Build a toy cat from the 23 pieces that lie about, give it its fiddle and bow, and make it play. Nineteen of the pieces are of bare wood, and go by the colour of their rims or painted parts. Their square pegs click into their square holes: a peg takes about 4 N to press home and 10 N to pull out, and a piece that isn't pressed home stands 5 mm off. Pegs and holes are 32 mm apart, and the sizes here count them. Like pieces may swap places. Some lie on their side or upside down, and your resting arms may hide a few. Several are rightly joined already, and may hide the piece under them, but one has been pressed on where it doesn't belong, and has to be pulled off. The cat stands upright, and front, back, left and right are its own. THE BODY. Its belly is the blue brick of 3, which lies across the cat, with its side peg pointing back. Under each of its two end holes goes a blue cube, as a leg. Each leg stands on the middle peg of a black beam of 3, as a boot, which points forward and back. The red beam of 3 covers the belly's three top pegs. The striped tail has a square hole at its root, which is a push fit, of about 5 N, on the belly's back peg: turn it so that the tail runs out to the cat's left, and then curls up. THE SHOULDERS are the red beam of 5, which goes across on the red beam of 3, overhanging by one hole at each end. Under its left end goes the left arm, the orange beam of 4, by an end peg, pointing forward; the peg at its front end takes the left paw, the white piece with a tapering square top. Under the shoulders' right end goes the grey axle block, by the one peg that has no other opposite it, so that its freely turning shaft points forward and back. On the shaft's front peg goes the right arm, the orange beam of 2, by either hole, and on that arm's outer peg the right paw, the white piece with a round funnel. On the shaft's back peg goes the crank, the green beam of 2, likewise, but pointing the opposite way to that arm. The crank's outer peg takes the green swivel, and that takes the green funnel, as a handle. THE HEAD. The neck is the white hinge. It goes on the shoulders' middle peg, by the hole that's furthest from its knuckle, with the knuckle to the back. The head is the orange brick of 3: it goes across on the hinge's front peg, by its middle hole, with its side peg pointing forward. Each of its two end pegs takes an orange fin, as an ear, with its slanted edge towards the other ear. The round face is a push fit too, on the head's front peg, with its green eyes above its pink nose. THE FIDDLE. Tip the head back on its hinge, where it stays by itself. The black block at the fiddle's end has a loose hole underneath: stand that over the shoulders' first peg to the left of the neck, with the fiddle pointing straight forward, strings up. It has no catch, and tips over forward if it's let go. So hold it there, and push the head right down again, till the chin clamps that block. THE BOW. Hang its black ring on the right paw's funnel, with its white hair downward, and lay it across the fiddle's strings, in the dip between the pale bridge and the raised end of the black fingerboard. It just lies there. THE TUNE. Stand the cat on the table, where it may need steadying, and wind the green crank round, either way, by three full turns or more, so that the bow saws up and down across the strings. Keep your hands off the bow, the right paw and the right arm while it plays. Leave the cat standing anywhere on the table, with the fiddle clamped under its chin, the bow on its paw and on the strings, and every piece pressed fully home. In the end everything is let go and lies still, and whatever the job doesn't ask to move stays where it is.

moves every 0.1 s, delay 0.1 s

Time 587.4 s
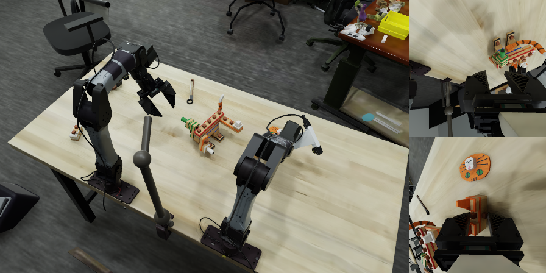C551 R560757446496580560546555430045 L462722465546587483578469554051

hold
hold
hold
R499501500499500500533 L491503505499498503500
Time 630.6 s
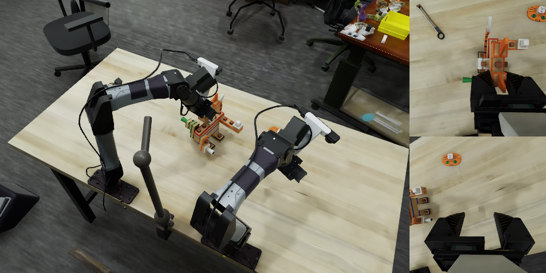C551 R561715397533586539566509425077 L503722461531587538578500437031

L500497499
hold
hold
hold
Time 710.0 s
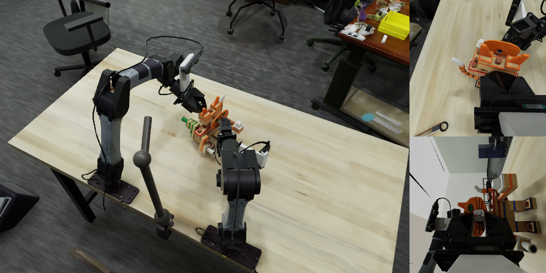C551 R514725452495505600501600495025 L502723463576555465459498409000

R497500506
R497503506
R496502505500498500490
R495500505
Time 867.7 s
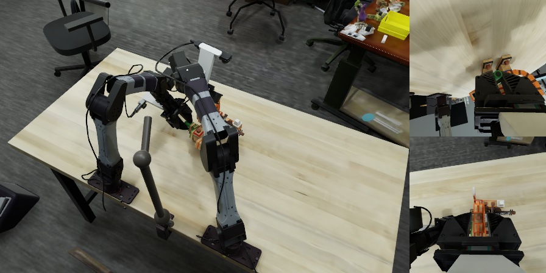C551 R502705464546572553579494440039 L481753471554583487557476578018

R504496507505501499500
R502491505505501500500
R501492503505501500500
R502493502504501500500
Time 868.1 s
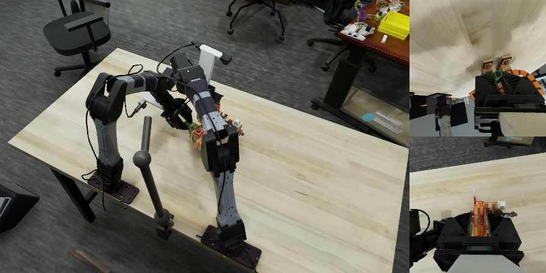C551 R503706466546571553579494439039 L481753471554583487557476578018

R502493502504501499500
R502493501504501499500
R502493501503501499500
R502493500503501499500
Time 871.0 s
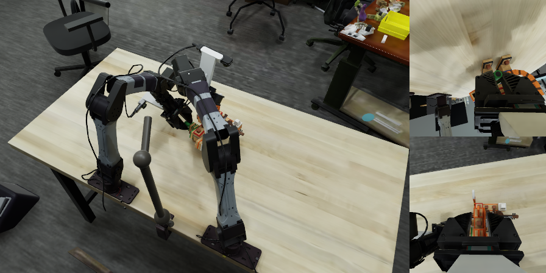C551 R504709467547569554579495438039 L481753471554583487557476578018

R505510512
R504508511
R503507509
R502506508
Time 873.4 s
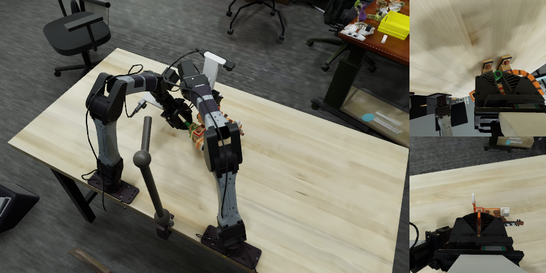C551 R507715471547568556579495439005 L481753471554583487557476578018

R495532488487497500496
R496532489487498500496 L500496501
R496531489487498500496 L501492502
R496531489487498500496 L500484501
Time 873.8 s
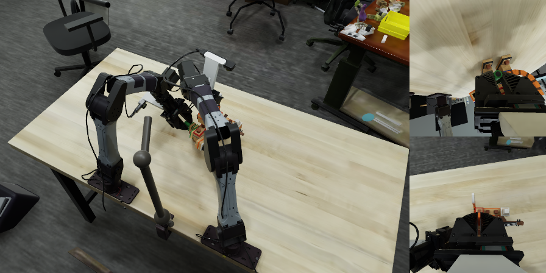C551 R507715471547568556579495439005 L481753471554583487557476578018

R496531489487498500496 L499477499
R496531489487498500496 L496475494
R496531489487498500496 L493473490
R496531489487498500496 L488474484
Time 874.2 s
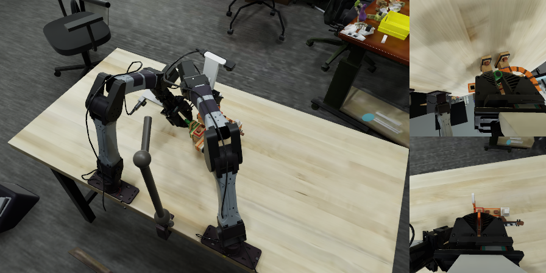C551 R507715471547568556579495439005 L481748471554583487557475578018

R496530490488498500496 L485478479
R496529489488498500496 L483487476
R496530489488498500496 L482495475
R496530489488498500496 L482503476
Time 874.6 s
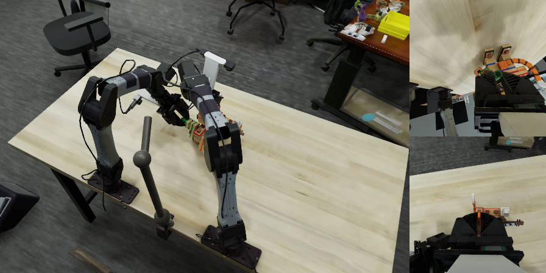C551 R507715471547568556579495439005 L478743466554583488557475578018

R496530490488498500496 L483509476
R496529489488498500496 L485516480
R496529489488498500496 L488521484
R496530489488498500496 L493523491
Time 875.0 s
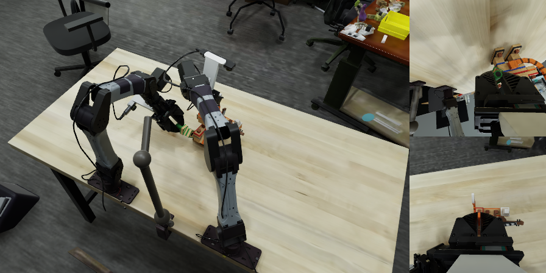C551 R507715471547568556579495439005 L472747459553583486557477579018

R496530489488498500496 L497523497
R496530489488498500496 L502521502
R496529489488498500496 L504522506
R496530489488498500496 L508521511
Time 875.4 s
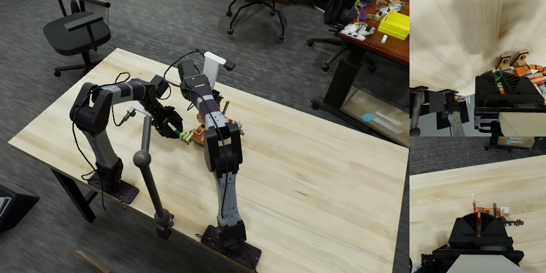C551 R507715471547568556579495439005 L472753458554583486557476579018

R496530489488498500496 L510522514
R496530489488498500496 L513516518
R496530489488498500496 L515509522
R496530489488498500496 L515502523
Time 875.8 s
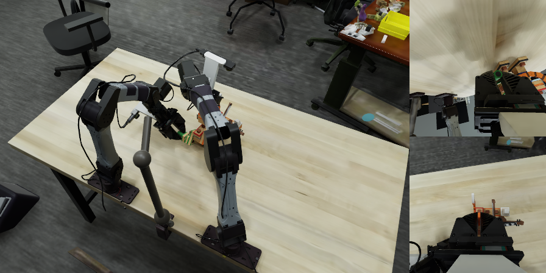C551 R507715471547568556579495439005 L475758462554583485557477579018

R496530489488498500496 L515496523
R496530489488498500496 L514489521
R496529489488498500496 L513484519
R496530489488498500496 L509479514
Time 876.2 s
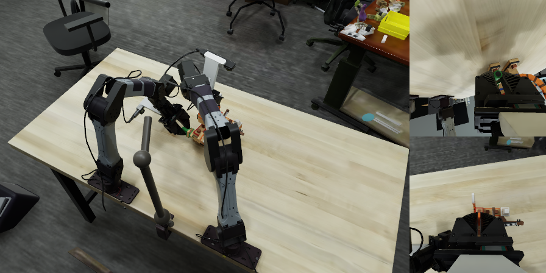C551 R507715471547568556579495439005 L479757468554583486557475578018

R496529489489498500496 L505477509
R496529489488498500496 L500479502
R496529489488498500496 L497479497498499502500
R496529489488498500496 L493480492
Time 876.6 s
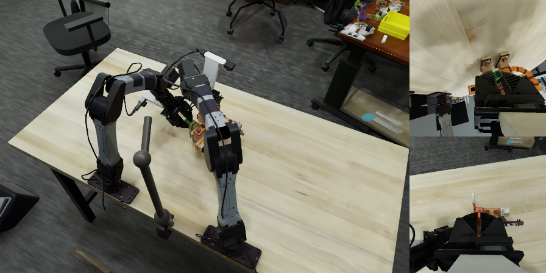C551 R507715471547568556579495439005 L482750471555583487558475578018

R496529489488498500496 L491477490
R496529489488498500496 L487478484
R496529489488498500496 L484480479
R496529489489498500496 L481489475
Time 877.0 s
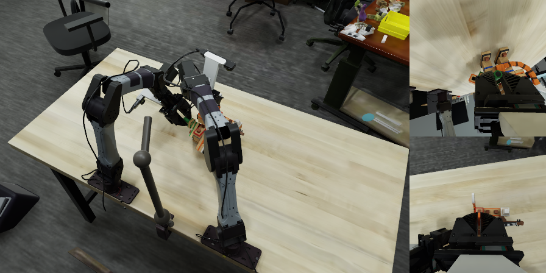C551 R507715471547568556579495439005 L479744469554583487557474578018

R496529489489498500496 L481496474
R496529489488498500496 L482505475
R496529490488498500496 L483511477
R496529490488498500496 L486518481
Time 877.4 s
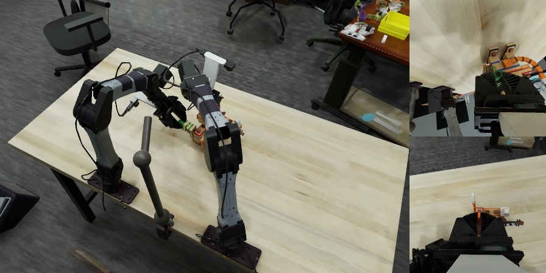C551 R507715471547568556579495439005 L475743463554583488557474578018

R496529489488498500496 L489521486
R496529490488498500496 L494523492
R496529489488499500496 L498522498
R496529489488499500496 L502521503
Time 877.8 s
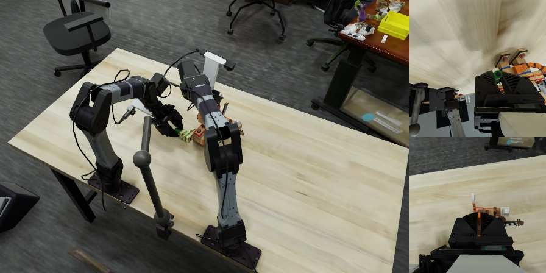C551 R507715471547568556579495439005 L472751458553583486557477579018

R496529490489499500496 L505522507
R496529489488498500496 L508521512
R496529489488498500496 L511521515
R496529490488498500496 L513515519
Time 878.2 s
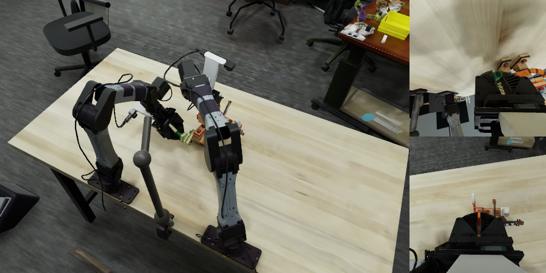C551 R507715471547568556579495439005 L473756460554583486557477579018

R496529490488499500496 L515508523
R496529489488499500496 L514502522
R496529489488499500496 L512498519
R497529490488498500496 L509495515
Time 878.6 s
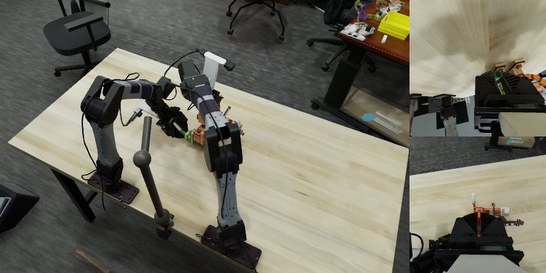C551 R507715471547568556579495439005 L477759465554583485557477579018

R497529490488498500496 L507494511
R496529490488498500496 L504495508
R496529489488498500496 L502497505
R496529489488499500496 L501498503
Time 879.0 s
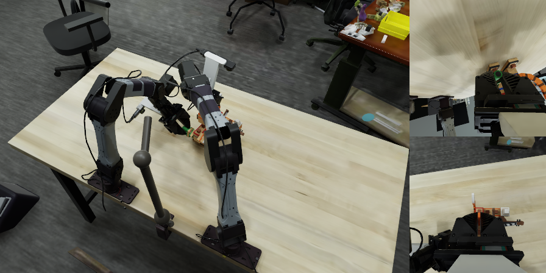C551 R507715471547568556579495439005 L479758468554583487557475578018

R496529489488499500496 L501499502
R496529489488498500496 L501499503
R496529489488498500496 L501499503
R496529489488498500496 L501499503
R496529489488498500496 L501498503
R496529489488499500496 L501499503
R496529489488499500496 L500499502
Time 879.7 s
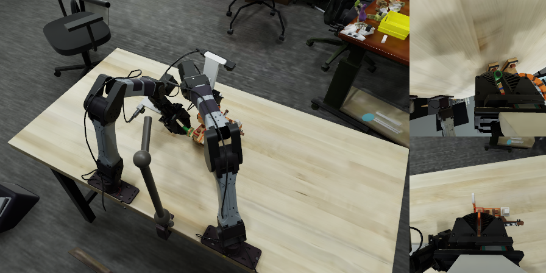C551 R507715471547568556579495439005 L479757468554583487557475578018

R496529489489498500496
R496529489488498500496
R496529489488498500496 L501497504
R496529489488499500496 L503495506
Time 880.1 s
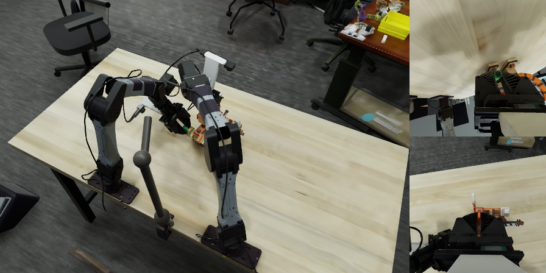C551 R507715471547568556579496439005 L479757468554583487557475578018

R496529489488499500496 L505488509
R496529489488498500496 L506483509
R496529489488498500496 L503480506
R496529489488498500496 L500479502
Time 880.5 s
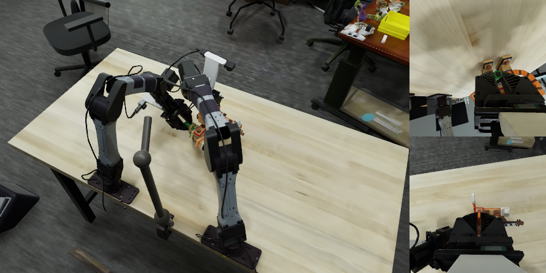C551 R507715471547568556579496439005 L481753471554583487557475578018

R496529489488499500496 L496481496
R496529489488499500496 L493479493
R496529489488498500496 L490480488
R496529489488498500496 L487477484
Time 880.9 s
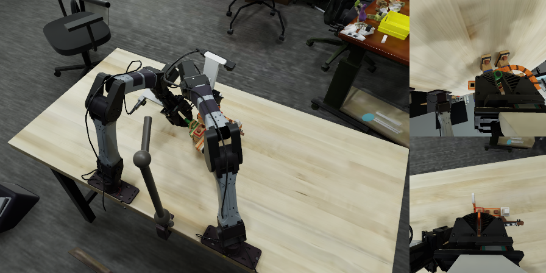C551 R507715471547568556579496439005 L481748471554583486557476578018

R496529489488498500496 L483482478
R496529489488499500496 L482489475
R496529489489499500496 L482499475
R496529489488498500496 L482506475
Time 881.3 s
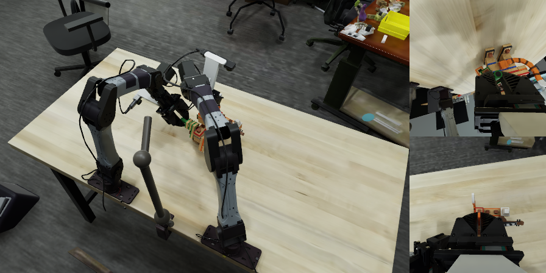C551 R507715471547568556579495439005 L477743465554583487557475578018

R496529489488498500496 L484513478
R496529489488498500496 L486518481
R496529489489499500496 L490523487
R496529489489499500496 L494524492
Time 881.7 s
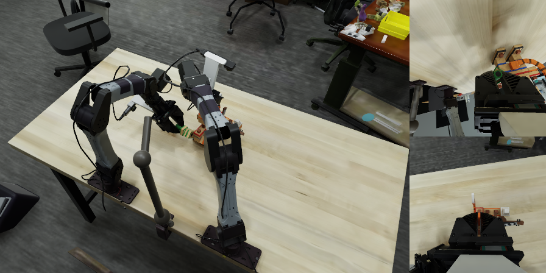C551 R507715471547568556579496439005 L472748458553584485557479580018

R496529489488499500496 L499523499
R497529489488498500496 L502523504503501499500
R496529489488498500496 L506522509
R496529489488498500496 L508524512
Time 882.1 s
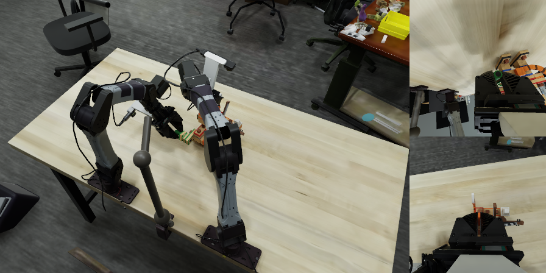C551 R507715471547568556579496439005 L472754458553584485557478579018

R496529489488499500496 L512520517
R496529489489499500496 L514515521
R496529489488499500496 L515506523503501499500
R496529489488498500496 L515501523
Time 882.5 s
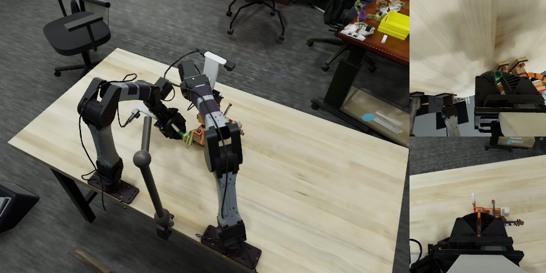C551 R507715471547568556579496439005 L476759463553583485557478579018

R496529489488498500496 L515494522
R496529489488498500496 L514488520
R496529489488499500496 L511482516
R496529489489499500496 L507480512
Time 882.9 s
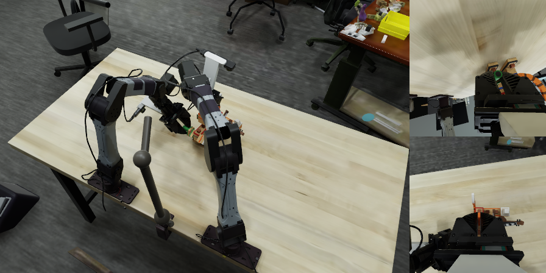C551 R507715471547568556579496439005 L481755470554583487557475578018

R496529489489499500496 L502480505
R496529489488498500496 L498481500
R496529489488498500496 L495481495
R496529489488498500496 L493479492
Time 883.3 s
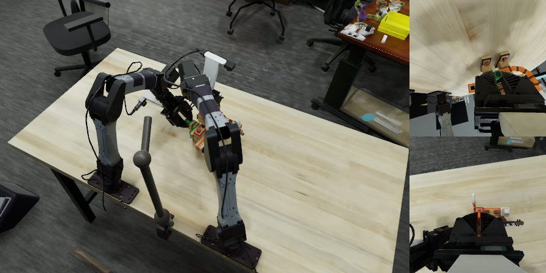C551 R507715471547568556579496439005 L481750471554583486558476578018

R496529489489499500496 L489479487
R496529489489499500496 L486478483
R496529489488499500496 L483483478
R496529489488498500496 L482491475
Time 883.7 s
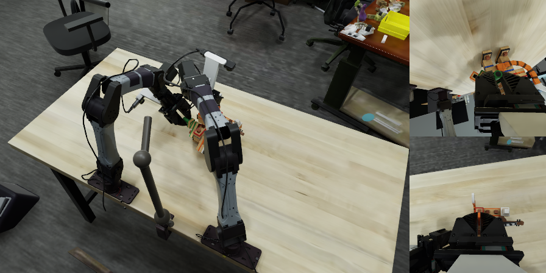C551 R507715471547568556579496439005 L480744469554583487558476578018

R497529489488498500496 L482501475
R496529489488498500496 L482507475
R496529489489499500496 L484514478
R496529489489499500496 L486519482
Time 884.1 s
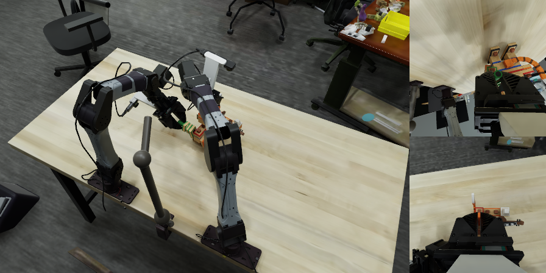C551 R507715471547569556579495439005 L475743462554583487557476579018

R496529489488499500496 L491523488
R496529489488499500496 L494524494
R496529489488498500496 L500523501503501499500
R496529489489498500496 L503523504503501499500
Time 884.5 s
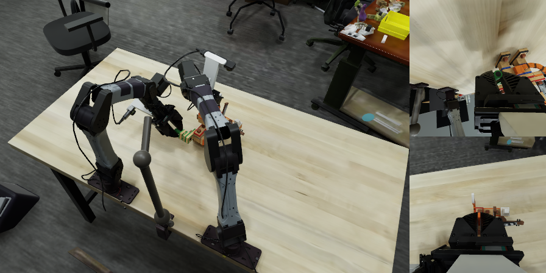C551 R507715471547569556579495439005 L472751458553584485557478579018

R496529490489499500496 L506523509
R496529489489499500496 L509524513
R496529489488499500496 L510519516
R496529489488498500496 L511513517
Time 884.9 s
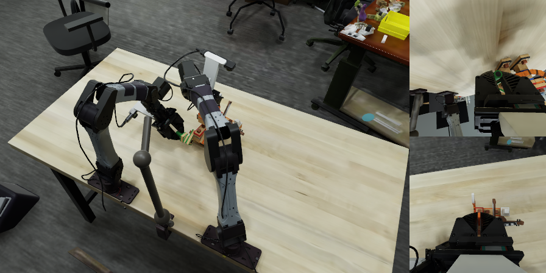C551 R507715471547569556579496439005 L473757460553583485557478579018

R496529489488499500496 L509506514
R496529489489499500496 L507503512
R496529489489499500496 L504502508
R496529489488498500496 L503501507
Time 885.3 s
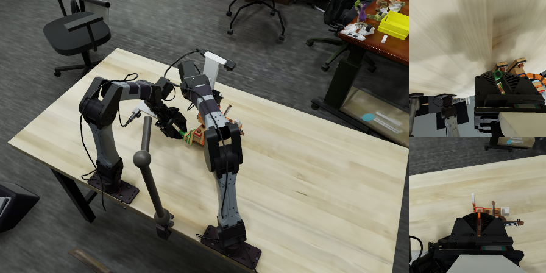C551 R507715471547569556579496439005 L475759463553583485557478579018

R496529489488498500496 L502501505
R497529490488499500496 L502501505
R496529489489499500496 L502501505
R496529489489499500496 L502501505
R497529489488499500496 L502501505
R496529489488498500496 L502501505
R496529489488498500496 L502501505
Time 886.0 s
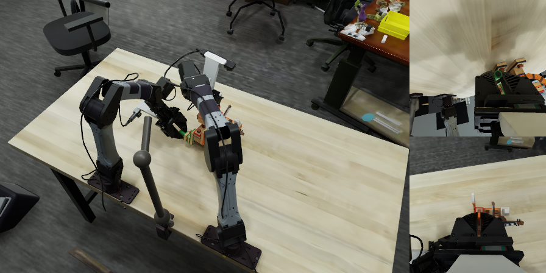C551 R507715471547569556579496439005 L476759463553583485557478579018

R496529489489499500496 L501501504
R496529489489499500496 L501500503
R496529489488499500496 L500500502
R496529489488499500496 L500501502
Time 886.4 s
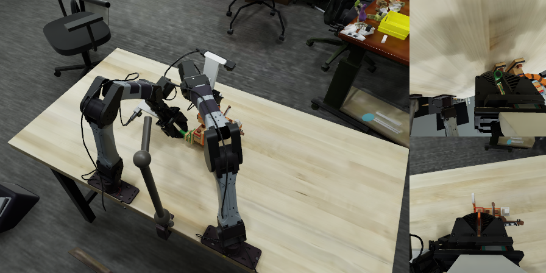C551 R507715471547569556579496439005 L476759464553583486557477579018

R497529490489499500496 L500501502
R496529490489498500496 L500500502
R496529489488498500496
R496529489488499500496
R496529490489499500496
R496529489489499500496
R497529489488499500496
R496529490488499500496
R497519493492499499496
R498509497497500500496
R499503500499500499496
R500497502502501499496
R500498501501501500521 L500500501500500500521
R499498501501501500521 L500500501500500500521
R500498501501501500516 L500500500500500500513
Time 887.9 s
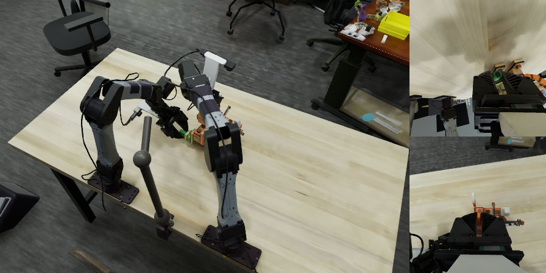C551 R507715471546569556580496440017 L476759465553584487557476578031

R501497501 L499501497
R502496502 L499502496
R503496502502502498500 L499502495
R500486497501501498500 L495492495497499500500
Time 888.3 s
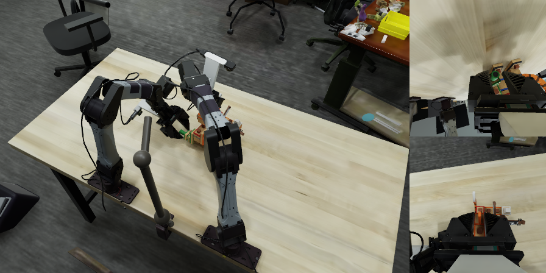C551 R506716471545570556580496440025 L476758466553584488557475578038

R497477493501501497500 L490483494496498500500
R496468479498492497500 L484465494495497500500
R497462468496484496500 L477450493495497500500
R503472449492471496500 L476441491497499499500
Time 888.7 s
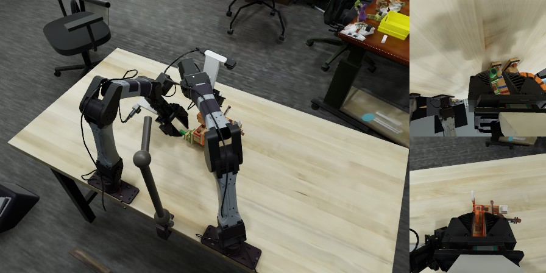C551 R506713468544572554582493443025 L475754467553584488555476580038

R510479436490462497500 L478441487498502499500
R513486433492457498500 L481453481497505500500
R513488443495456500500 L484464479495506500500
R504492454498457502500 L486474479495505500500
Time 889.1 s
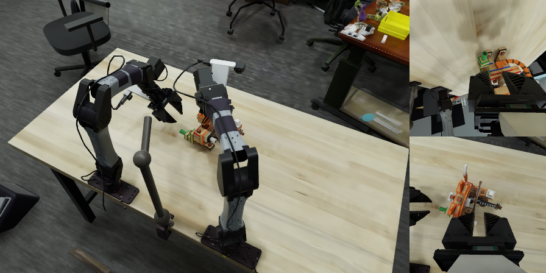C551 R513710441522580555597488478025 L469736470553584491554474580038

R499496461500458502500 L488478480496505499500
R496497468501464503500 L492482482497504498500
R495496473503470503500 L494482485498504498500
R493493480503476503500 L496485487498503497500
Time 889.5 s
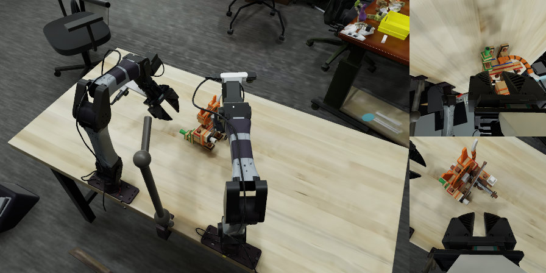C551 R518710428501583556599493510025 L466732468551585488556477579038

R493494482503481503500 L497487488498503497500
R494494487503485502500 L498491488498502497500
R495495489503488501500 L499491488498502497500
R495494494503492501500 L499492490499502497500
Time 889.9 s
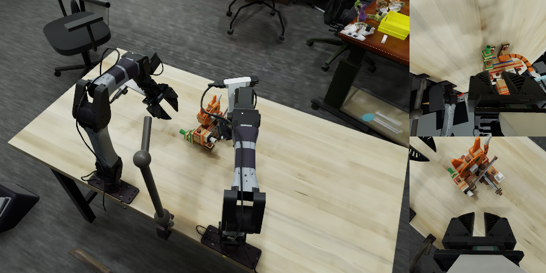C551 R518710422490582556597496524025 L466731467551585488557477579038

R495494497503495500500 L500492490499502497500
R496494499503497500500 L500492490499502497500
R498494500502498499500 L500491490499502497500
R498493501503498499500 L500492490499502497500
